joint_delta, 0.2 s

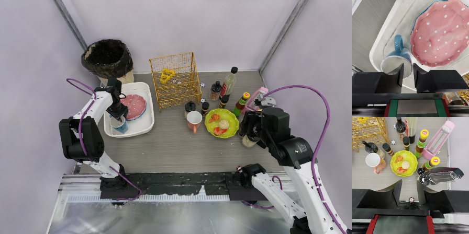R joints 16 37 54 -54 13 10, 199 -280 238, 82 0 -58, 0 -100 0, 43. L joints 1 96 72 -54 -16 -52, 326 333 98, 20 29 -94, 82 -57 0, 27. Camera -119 17 849, 51 2 -86, -1 -100 -3

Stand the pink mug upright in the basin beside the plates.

R500500500500500500501 L498494541437505497501
